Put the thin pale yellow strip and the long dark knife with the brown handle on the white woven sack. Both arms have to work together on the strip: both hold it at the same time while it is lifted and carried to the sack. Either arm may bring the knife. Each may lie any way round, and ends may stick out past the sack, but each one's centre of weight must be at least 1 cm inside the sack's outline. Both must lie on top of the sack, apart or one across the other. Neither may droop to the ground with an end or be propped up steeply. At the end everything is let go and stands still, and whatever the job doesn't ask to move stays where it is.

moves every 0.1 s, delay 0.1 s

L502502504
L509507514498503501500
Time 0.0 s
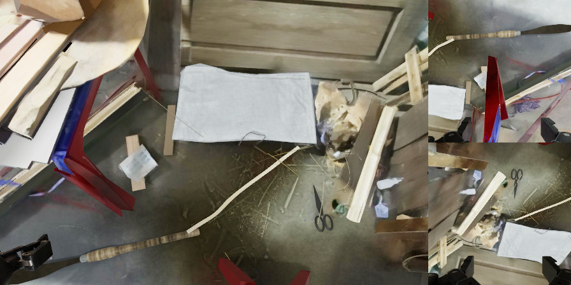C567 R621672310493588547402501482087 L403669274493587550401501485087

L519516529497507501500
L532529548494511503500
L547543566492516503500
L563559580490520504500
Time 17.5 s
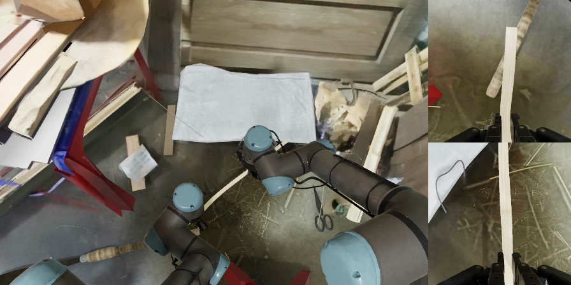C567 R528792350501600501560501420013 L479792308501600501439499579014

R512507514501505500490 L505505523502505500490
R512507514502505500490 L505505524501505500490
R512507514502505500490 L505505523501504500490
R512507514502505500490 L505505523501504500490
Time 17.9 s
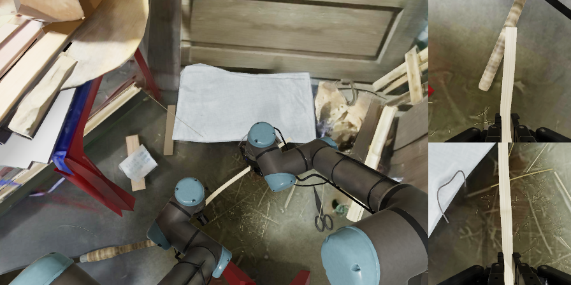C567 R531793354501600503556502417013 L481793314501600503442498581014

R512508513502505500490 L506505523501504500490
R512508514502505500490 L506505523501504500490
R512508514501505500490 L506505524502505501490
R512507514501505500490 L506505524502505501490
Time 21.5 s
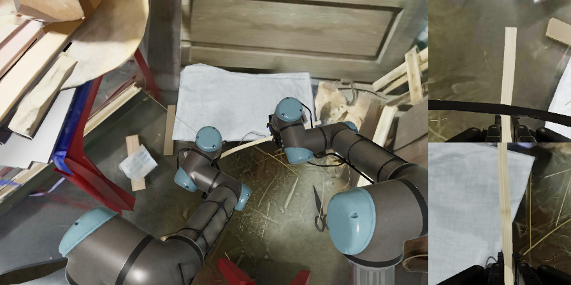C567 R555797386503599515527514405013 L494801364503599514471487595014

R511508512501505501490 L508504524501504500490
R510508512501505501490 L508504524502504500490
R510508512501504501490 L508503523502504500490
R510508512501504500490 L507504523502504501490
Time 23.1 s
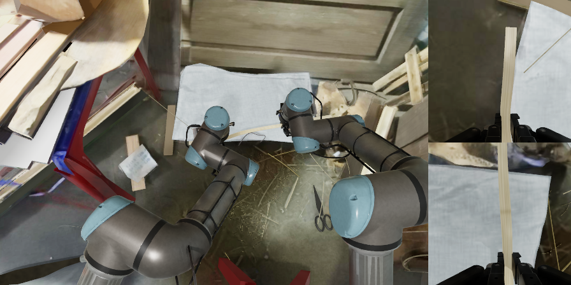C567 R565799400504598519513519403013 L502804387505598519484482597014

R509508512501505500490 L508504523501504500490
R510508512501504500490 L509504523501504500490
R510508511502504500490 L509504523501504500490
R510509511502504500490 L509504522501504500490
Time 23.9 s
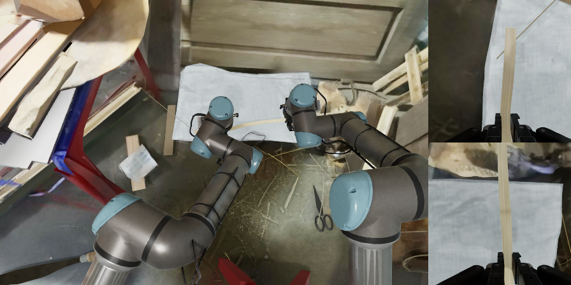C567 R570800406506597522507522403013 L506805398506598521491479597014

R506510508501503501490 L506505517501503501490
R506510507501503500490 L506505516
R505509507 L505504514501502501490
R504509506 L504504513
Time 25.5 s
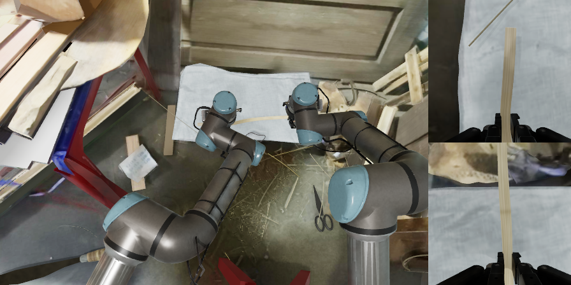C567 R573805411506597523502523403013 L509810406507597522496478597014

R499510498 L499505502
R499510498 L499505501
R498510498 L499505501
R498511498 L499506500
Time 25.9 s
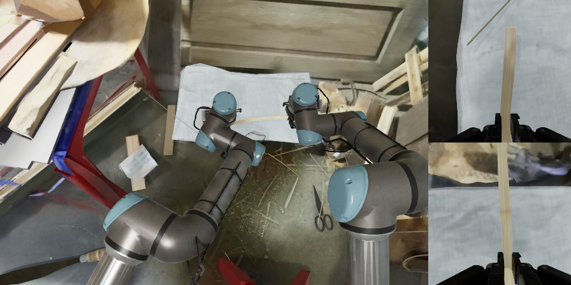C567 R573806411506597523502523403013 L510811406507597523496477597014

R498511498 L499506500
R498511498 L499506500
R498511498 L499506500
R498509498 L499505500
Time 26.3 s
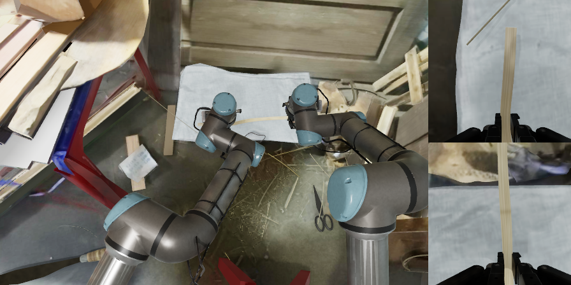C567 R573807411506597523502523403013 L510812406507597523496477597014

R498508498 L499504500
R498507498 L499503500
R498507498 L499502500
R498506498 L499502500
R498506498
R498506498
R498506497
R498506497
R498506497500501500531 L499502500500500500530
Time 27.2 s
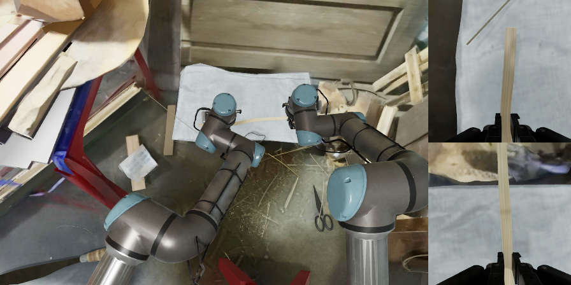C567 R573808411506597523502523403013 L509812406507597523496477597014

R498506497500501500531 L499502500500500500530
R498506497500501500531 L499502500500500500530
R498507497500500500531 L499502500500500501530
R496493494499499501522 L499488497499500500521
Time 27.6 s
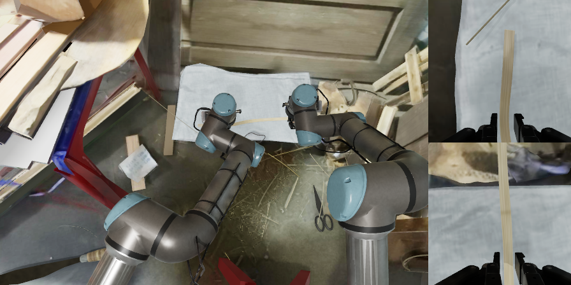C567 R574808411507597523501523403037 L509812406507597523496477597041

R495478491499499501508 L499473494500499500505
R490460479498497503500 L497454481500495498508
R486443469497495505500 L496437470501491497508
R481435457495493508509 L495429457502487495514
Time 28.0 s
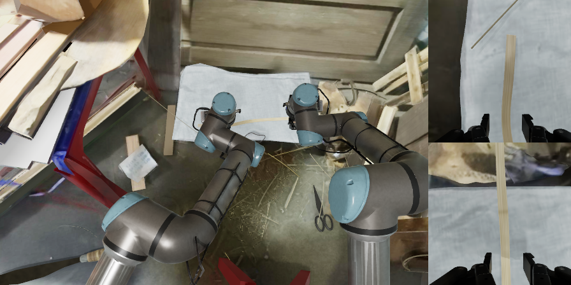C567 R573802408505597522502522403045 L509806403507597523494478597045

R478431449494491509508 L493426448502484494514
R482446458495493508513 L494443457502487495516
R481446455495492508513 L494443454502485495515
R480445452495492508506 L493442451503485495508
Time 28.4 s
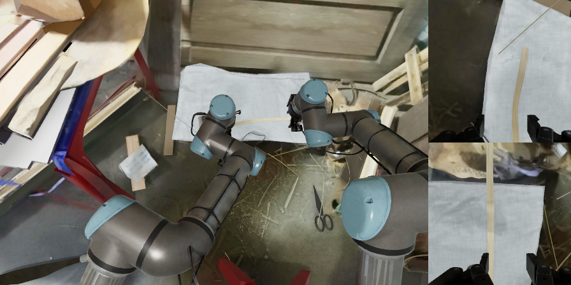C567 R568787398498598518507518402053 L507791392508597525481477595060

R478440447494491509509 L493436446503483494515
R476435442494490510505 L492431441503482494508
R481449454495492508509 L494445454502486495515
R481447453495492509509 L493444453502485495515
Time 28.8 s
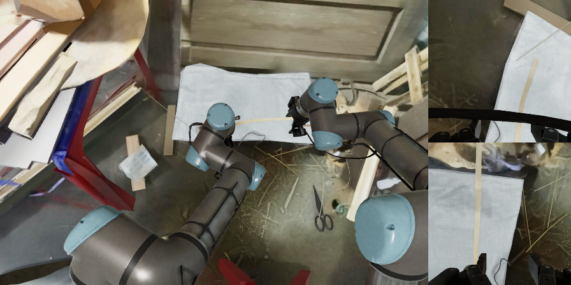C567 R564773385490599512513514402061 L506777379508596528467476591073

R480445452495492509505 L493442451502485495509
R480444450495492509508 L493441450503484495514
R479443449495492509500 L493439448503484494507
R484457461496494507500 L495454461502488495506
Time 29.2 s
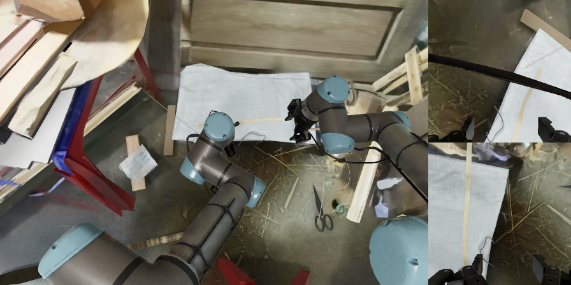C567 R560760374482598507518511402067 L505764368508595531455476586082

R489471473497495505500 L496468473502492497506
R493483485498497503500 L498481485501495498500
R496492492 L500489493
R498496496 L500493497
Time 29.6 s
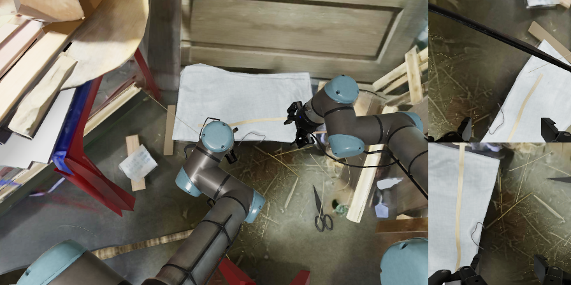C567 R558753368478598504522509403070 L504757361508594532449476583088

R499498498 L501495499
L501496500
L501498500
hold
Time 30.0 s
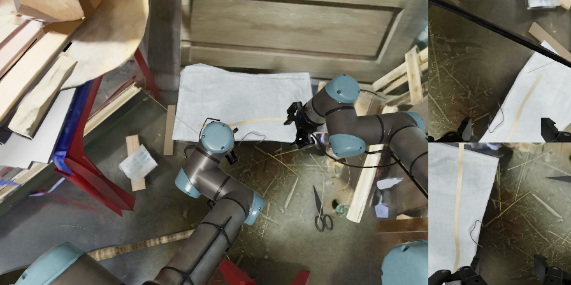C567 R557752367478597504522509403070 L504756361508594533448476582088

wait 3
L497496500
L490481498500496499500
L478459493501492498500
L463432486501486496500
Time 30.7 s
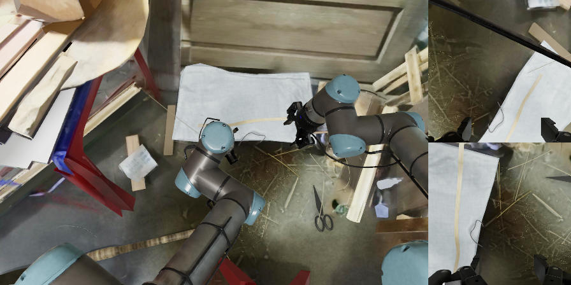C567 R557752367478597504522509403070 L503753361508594533447476581088

L446407476502480495500
L429386464503474493500
L440407469502478494500
L429398457503475493500
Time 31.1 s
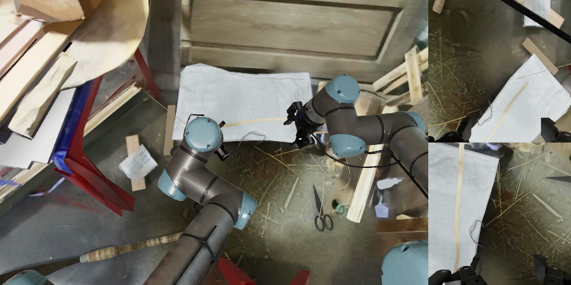C567 R558752367478597504522509403070 L491730354506593536433477571088

L417391444503471492500
L431413452502477493500
L417405437503473492500
L438433451502480494500
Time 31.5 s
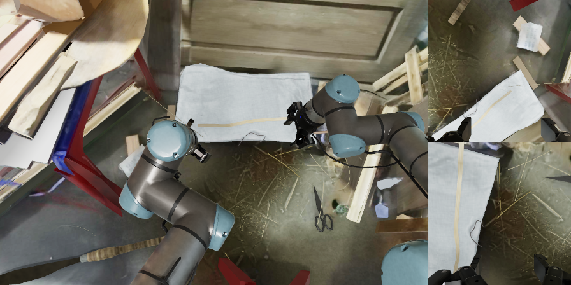C567 R558752367478597504522509403070 L474707342504592539419480555088

L423425435503475492500
L411421418504471491500
L426437430503476492500
L415436415504472491500
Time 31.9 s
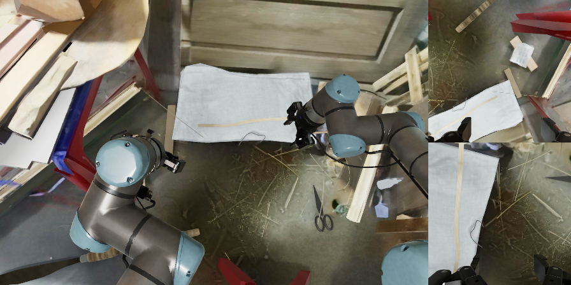C567 R558752367478597504522509403070 L456688326501590543408484536088

L411441405504471490500
L428456423503476492500
L424460414504475491500
L425468412504475491500
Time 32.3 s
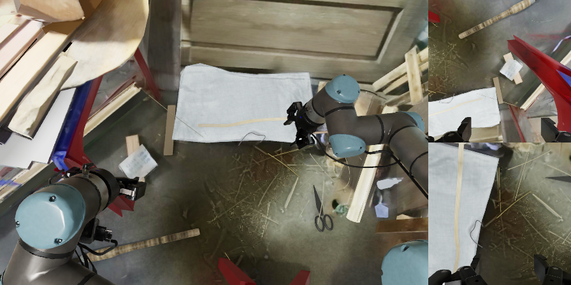C567 R558752367478597504522509403070 L438675305498589546402490515088

L425474408504474491500
L430480411504475491500
L441487423504479492500
L456493442503484494500
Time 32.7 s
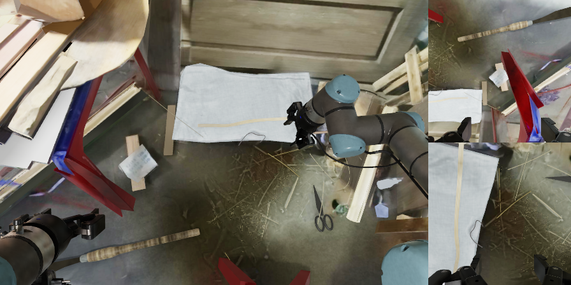C567 R558752367478597504522509403070 L422668283495587548400498494088

L472497462502489496500
L484500478501494498500
L492501488500497499500
L496501494
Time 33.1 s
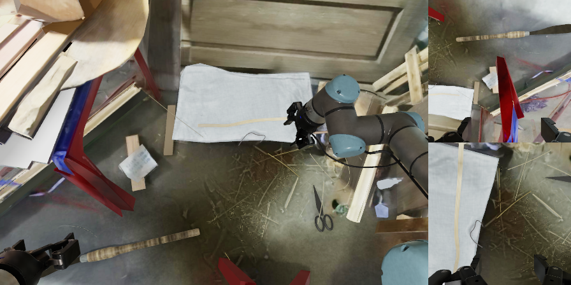C567 R558752367478597504522509403070 L416667274494587550401501486088

L498501497
L499501499
hold
hold
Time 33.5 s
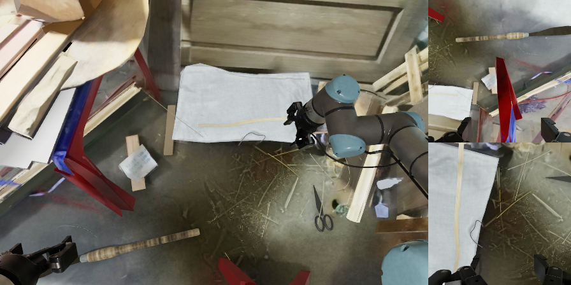C567 R557752367478597504522509403070 L415667273494587549401501485088

hold
R493502500
R473506501
R441514501500500499500
R403524497499500498500
R363535489
R383530488
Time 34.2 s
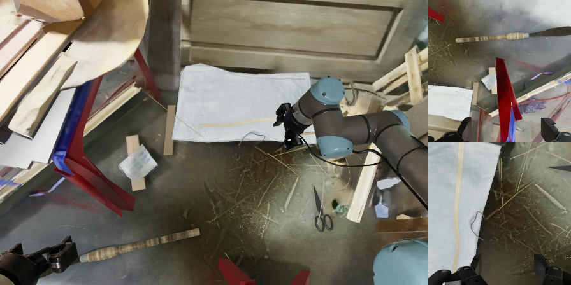C567 R542756367479598503522508403070 L415667273494587549401501485088

R355538474500500498500
R391529477
R359540458
R391531465
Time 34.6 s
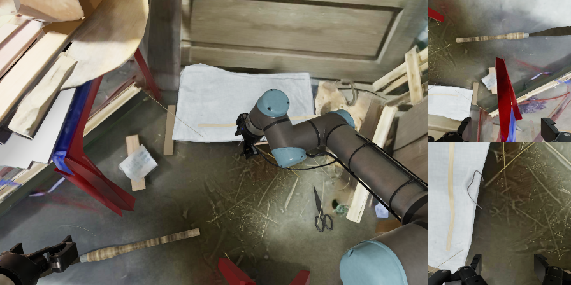C567 R511764360480598503522508403070 L415667273494587549401501485088

R357543440
R389534450
R358547422
R391537436
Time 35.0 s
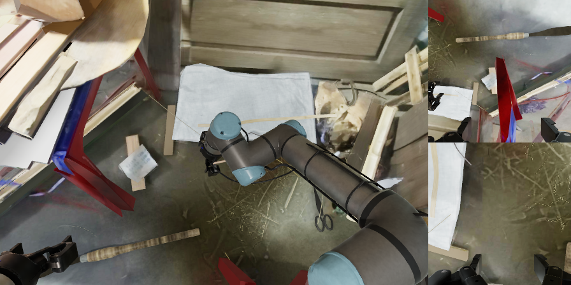C567 R481773347480598503522508403070 L415667273494587549401501485088

R365549405
R397538423
R377549393
R408538415
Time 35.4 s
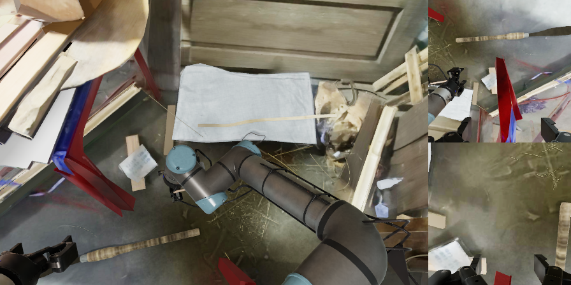C567 R453783326480598503522508403070 L415667273494587549401501485088

R394547388500499501500
R422536413
R414543391
R438533416
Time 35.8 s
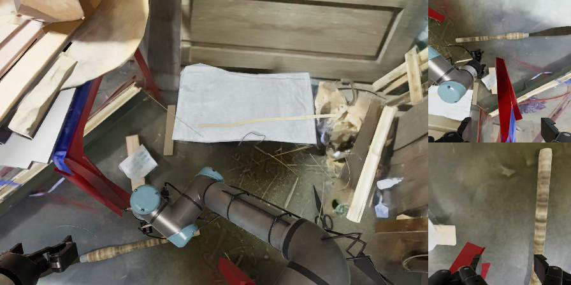C567 R431792302480598503523508403070 L415667273494587549401501485088

R435537403500500501500
R441536404
R451531416500501502500
R465523438
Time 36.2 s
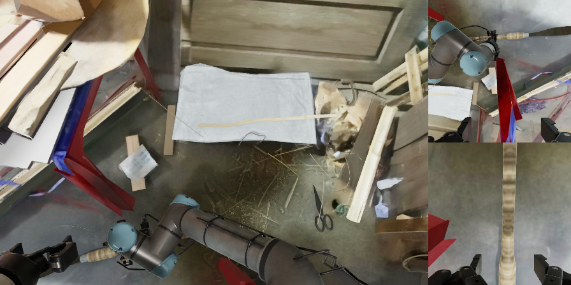C567 R417801279479598503523508403070 L415667273494587549401501485088

R479515461
R489509479
R495505490
R498503495
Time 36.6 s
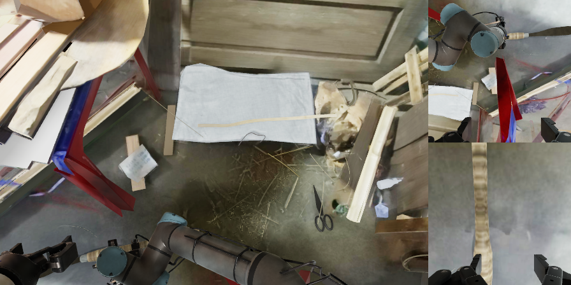C567 R412804269478597503522508403070 L415667273494587549401501485088

R499502498
hold
hold
hold
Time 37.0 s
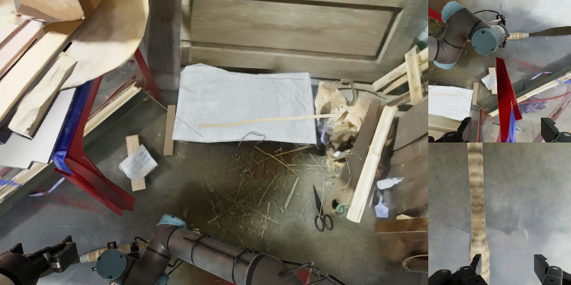C567 R412804269478597503522508403070 L415667273494587549401501485088

R501499502
R501499501
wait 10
R500503505
R500507511
R501510516
R501513519
R501515521
R501515521
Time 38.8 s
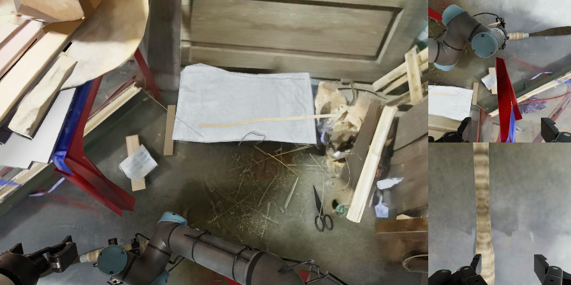C567 R412806272478597503522508403070 L415667273494587549401501485088

R501516521
R501517520
R501518519501500499500
R501518517
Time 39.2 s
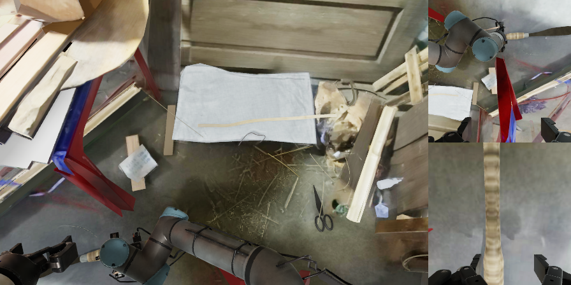C567 R412809277478597503522508403070 L415667273494587549401501485088

R501518516
R501517515
R501515513
R501515510500500500494
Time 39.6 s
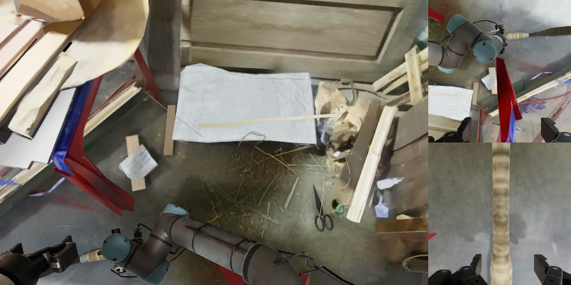C567 R412813281478597504522509403070 L415667273494587549401501485088

R501514507500500500494
R501514505500500500494
R500514504
R500513503
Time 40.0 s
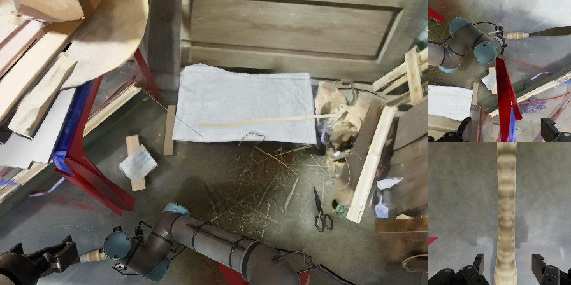C567 R412816282478597504522509403064 L415667273494587549401501485088

R500512503
R500511503
R500510502
R500510502
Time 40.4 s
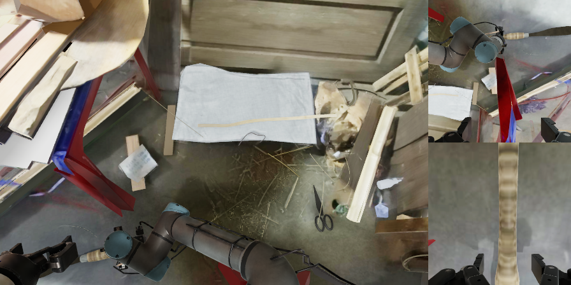C567 R412818283478597504522509403064 L415667273494587549401501485088

R500509502
R500508502
R500507501
R500507501
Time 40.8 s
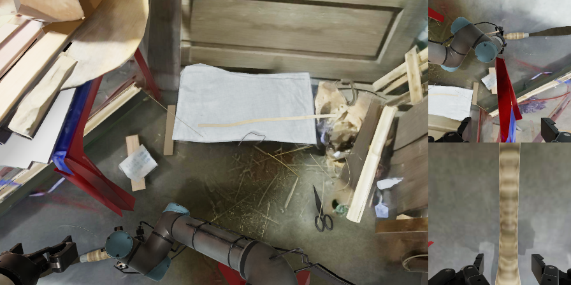C567 R412819283478597504522509403064 L415667273494587549401501485088

R500507501
R500507501
R501507501
R501506500
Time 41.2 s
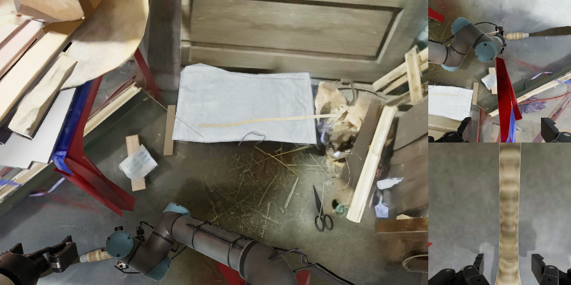C567 R412820283478597504522509403064 L415667273494587549401501485088

R501506500
R500507500
R501507500
R501508500
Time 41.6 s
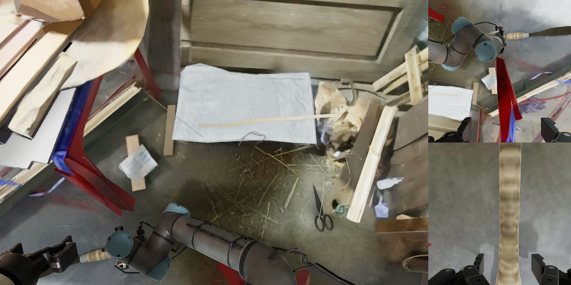C567 R412821283478597504522509403064 L415667273494587549401501485088

R500506500
R500505501500500500460
R500504501500500500460
R500504501500500500460
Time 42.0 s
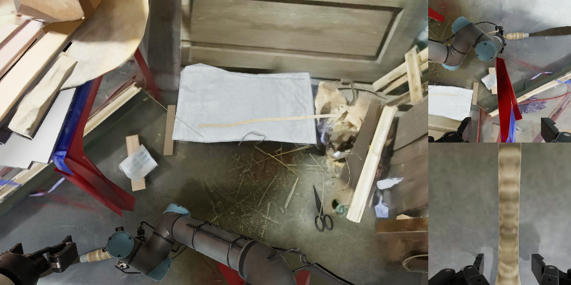C567 R412822283478597504522509403064 L415667273494587549401501485088

R500503500
R500503500500500500460
R500502500500500500464
R500502500500500500468
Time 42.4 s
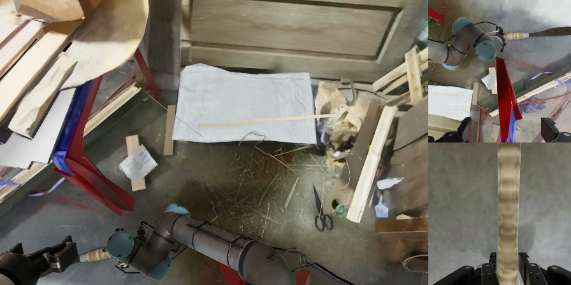C567 R412823283478597504522509403032 L415667273494587549401501485088

R501502500500500499468
R501502500499500499468
hold
R501501500
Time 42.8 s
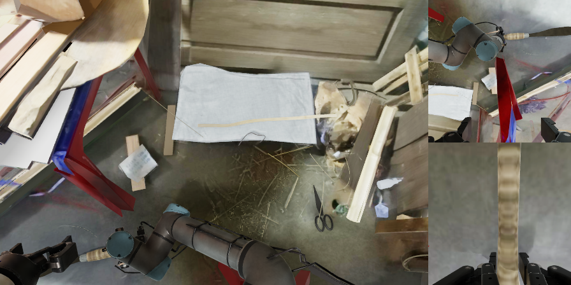C567 R412823283478597504522509403032 L415667273494587549401501485088

R501501499
R501502499
R501502499
R501502499
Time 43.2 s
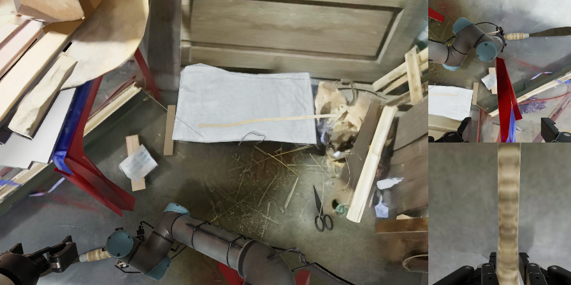C567 R412823283478598504522508403032 L415667273494587549401501485088

R501502499
R502502499
R502502499
R502502499
R502502499
R502502499
R502502499
R502502499
R502502499
R502502499
R502494499
R502486499
R507471497500497500490
R512457495500494500490
R521445491501487501490
R531439487501481501490
R539438483500477500490
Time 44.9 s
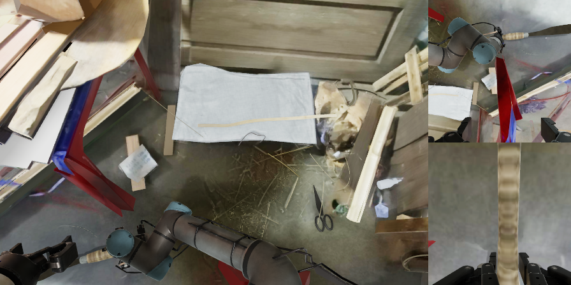C567 R416813282479598502529508405032 L415667273494587549401501485088

R543437481500474501490
R543441481500475500490
R541445482500476500490
R535455485500480500490
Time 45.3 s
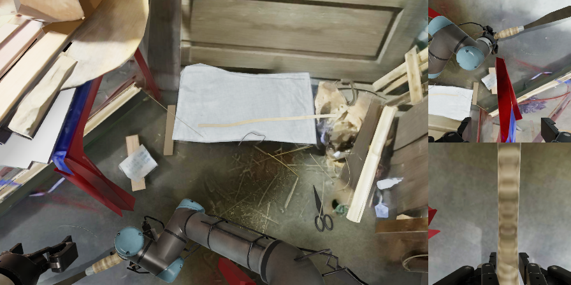C567 R426799278479598498548508413032 L415667273494587549401501485088

R529463487500483500490
R520474491500489501490
R512483494500493501490
R507489497500496501490
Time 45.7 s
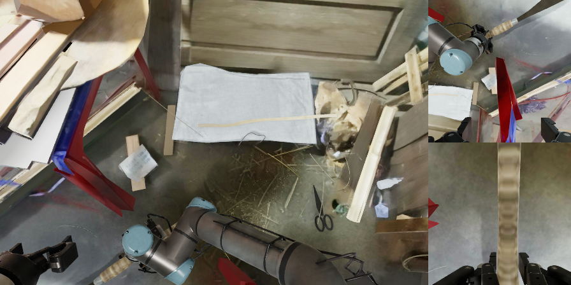C567 R432792275479598495559508420032 L415667273494587549401501485088

R503493499
R501494500
R500495500
R500496500
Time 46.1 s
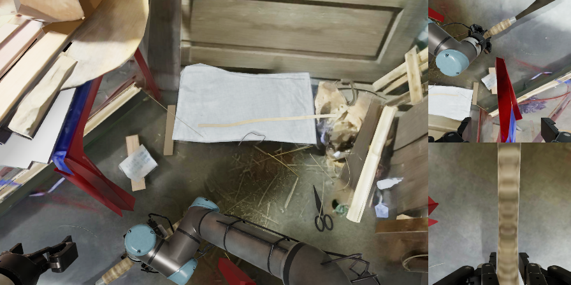C567 R433791275479598494560508421032 L415667273494587549401501485088

R500497500
hold
hold
hold
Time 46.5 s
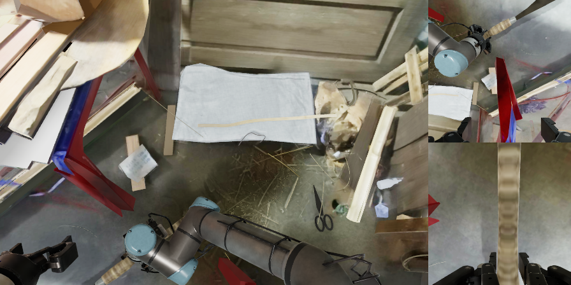C567 R433790275478597494560509421032 L415667273494587549401501485088

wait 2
R502502505
R507502520500500499490
R516503543501498499490
R529505570501496499490
R544506598501495498490
